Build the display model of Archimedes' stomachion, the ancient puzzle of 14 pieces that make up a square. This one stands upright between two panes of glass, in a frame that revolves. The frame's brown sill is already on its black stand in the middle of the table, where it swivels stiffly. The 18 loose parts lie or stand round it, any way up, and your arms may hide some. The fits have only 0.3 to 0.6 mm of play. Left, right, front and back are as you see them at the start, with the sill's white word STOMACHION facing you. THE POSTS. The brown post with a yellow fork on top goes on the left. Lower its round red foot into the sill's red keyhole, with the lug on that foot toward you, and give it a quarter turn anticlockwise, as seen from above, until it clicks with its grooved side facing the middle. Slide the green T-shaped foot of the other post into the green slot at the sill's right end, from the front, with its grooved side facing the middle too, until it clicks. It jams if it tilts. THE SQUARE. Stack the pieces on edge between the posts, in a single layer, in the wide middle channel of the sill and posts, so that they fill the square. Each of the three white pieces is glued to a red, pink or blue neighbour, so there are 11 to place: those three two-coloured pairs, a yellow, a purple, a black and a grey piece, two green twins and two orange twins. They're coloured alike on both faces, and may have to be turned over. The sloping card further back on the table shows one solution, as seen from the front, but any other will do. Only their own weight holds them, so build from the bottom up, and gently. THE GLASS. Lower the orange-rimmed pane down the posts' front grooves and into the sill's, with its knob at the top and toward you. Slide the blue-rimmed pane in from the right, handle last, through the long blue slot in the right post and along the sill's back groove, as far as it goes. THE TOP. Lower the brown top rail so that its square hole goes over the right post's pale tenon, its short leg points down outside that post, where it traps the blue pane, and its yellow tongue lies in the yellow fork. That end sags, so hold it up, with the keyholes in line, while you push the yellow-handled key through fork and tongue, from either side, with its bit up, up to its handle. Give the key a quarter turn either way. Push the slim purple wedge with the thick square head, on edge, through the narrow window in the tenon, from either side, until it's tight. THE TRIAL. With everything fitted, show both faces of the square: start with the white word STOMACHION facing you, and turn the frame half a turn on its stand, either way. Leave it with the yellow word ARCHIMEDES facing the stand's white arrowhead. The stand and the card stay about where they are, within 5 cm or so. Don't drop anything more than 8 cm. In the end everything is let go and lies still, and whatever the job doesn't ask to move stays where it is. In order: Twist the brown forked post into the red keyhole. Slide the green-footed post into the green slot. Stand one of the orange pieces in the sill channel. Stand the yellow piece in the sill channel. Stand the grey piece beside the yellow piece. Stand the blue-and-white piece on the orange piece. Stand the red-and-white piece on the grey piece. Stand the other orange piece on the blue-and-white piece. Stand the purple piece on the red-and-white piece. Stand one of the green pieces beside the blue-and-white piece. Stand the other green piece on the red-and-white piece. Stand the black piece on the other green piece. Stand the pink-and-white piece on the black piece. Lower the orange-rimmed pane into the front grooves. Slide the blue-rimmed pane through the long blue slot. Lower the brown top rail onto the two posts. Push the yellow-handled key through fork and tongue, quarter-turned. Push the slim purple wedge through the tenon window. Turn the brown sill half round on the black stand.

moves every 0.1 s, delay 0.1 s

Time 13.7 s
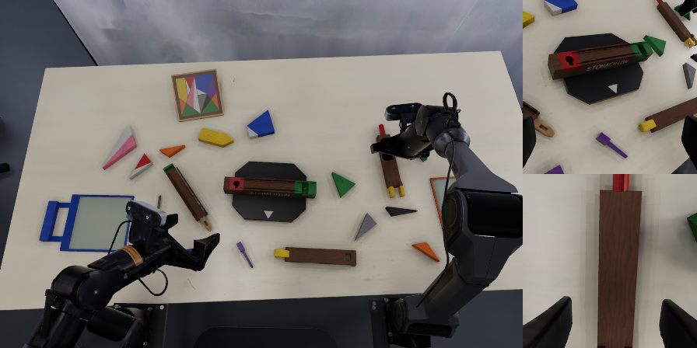C568 R583712347500599512600499507058 L467673292555563555583467455100

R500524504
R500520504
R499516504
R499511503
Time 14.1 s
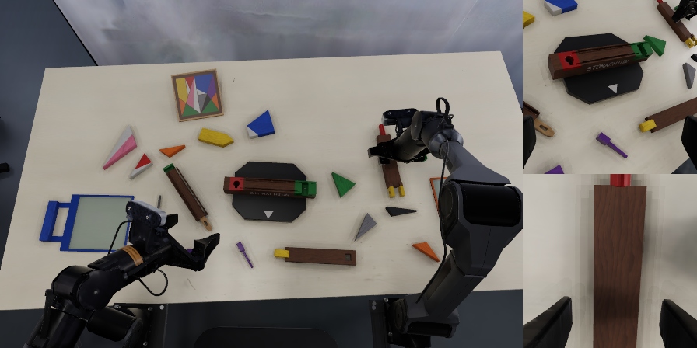C568 R584719348500599511600499507058 L467673292555563555583467455100

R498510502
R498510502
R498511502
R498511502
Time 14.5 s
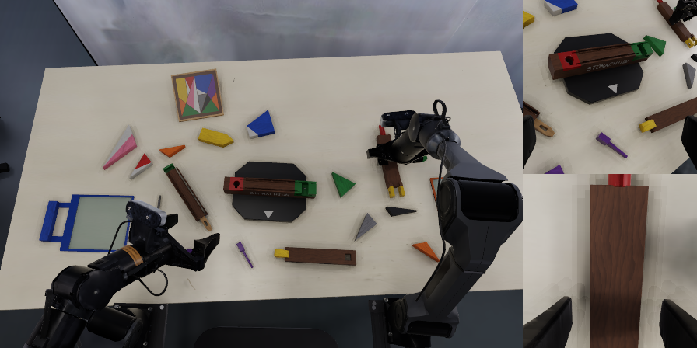C568 R584722348500599511600499507058 L467673292555563555583467455100

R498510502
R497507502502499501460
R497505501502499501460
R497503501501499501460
